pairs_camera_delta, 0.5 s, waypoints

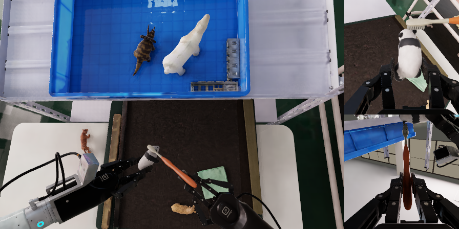R 29 148 513, -78 -61 13, -63 76 -16, 13. L -78 142 622, 80 -34 50, 61 45 -66, 41. Camera 895, -10 -23 -97

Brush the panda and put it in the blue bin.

R: position x=-4 y=+2 z=+17 rotation rx=-0.8 ry=-0.2 rz=+0.7 grip=-13 | L: position x=+0 y=+0 z=+0 grip=-41
